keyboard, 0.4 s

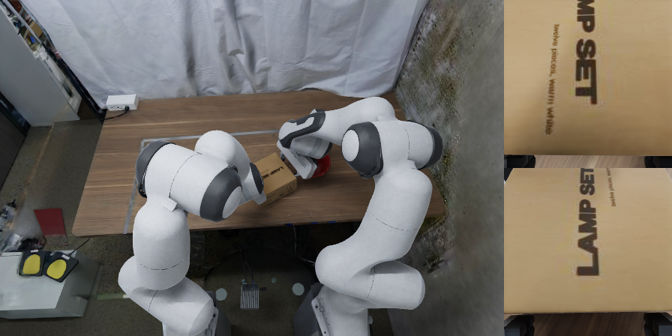R 129 1049 701, -38 90 -20, -51 -3 86, 78. L -20 1043 609, 22 96 14, 50 1 -86, 78. Camera 1125, -2 83 55, 100 2 0

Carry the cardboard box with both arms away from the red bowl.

R> r9 s1 L> r10
